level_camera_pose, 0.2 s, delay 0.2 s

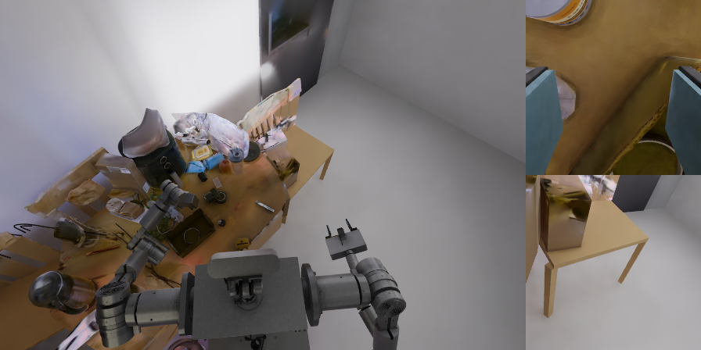R 337 1174 426, -9 38 92, 93 -30 21, 82. L -391 1224 550, 3 99 13, 99 -1 -16, 46. Camera 1335, -1 86 51, 100 1 0
R584794356491538592593470521082 L402806388503599513599499484046

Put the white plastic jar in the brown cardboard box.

R585794356491538592593470521082 L393805404505599516594500467046
